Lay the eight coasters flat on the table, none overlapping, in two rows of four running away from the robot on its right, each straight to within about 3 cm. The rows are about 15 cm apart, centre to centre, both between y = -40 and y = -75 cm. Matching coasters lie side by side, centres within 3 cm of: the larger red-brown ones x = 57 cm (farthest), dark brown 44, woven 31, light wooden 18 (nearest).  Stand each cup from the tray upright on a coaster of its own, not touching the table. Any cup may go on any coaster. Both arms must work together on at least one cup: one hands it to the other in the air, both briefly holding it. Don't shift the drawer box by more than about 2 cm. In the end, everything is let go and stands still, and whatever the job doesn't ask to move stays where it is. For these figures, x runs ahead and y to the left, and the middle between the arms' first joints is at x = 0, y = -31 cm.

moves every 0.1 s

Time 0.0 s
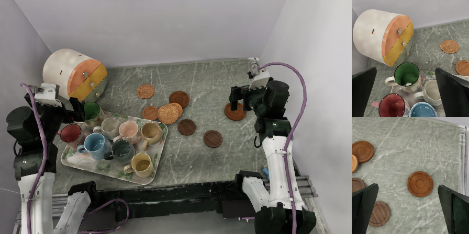C559 R561660369481534592597493522092 L404641355503514599599514495092

R492506504495495497500
R484512508490489493500
R474518514488487492492
R466518517490487491492
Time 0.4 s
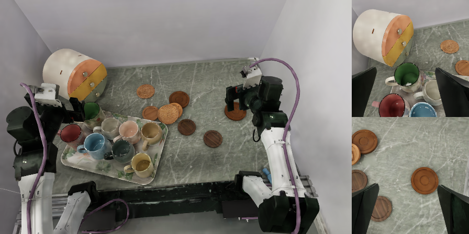C559 R556666372475544586595493531088 L404641355503514599599514495092

R464516518493488491494
R477507513497493493500
R480505516499495493491
R479505519499495493491
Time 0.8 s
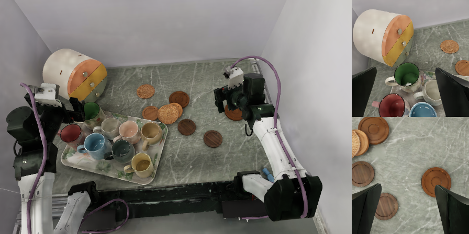C559 R546673374470554579591492541080 L404641355503514599599514495092

R470508523499493493494
R475504522500494494500
R476503523501495494492
R475500525502495495492
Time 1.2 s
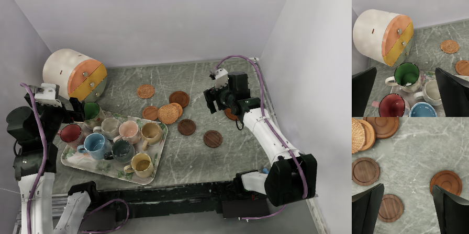C559 R537681377467562571587491548072 L404641355503514599599514495092

R468502529502493494493
R474501525502494496500
R474504524501494495491
R473503525501493495492
